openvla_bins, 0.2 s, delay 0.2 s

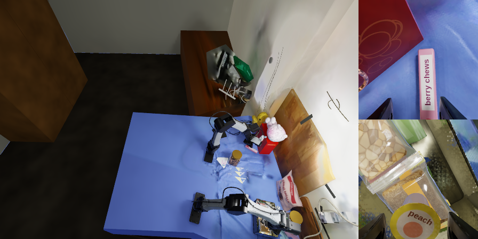R 560 658 1118, 10 52 85, 74 53 -41, 57. L 626 215 1510, 51 68 53, -62 72 -32, 43. Camera 1382, 0 -62 -78

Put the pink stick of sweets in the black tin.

128 128 128 128 128 128 150 128 134 133 128 126 129 112
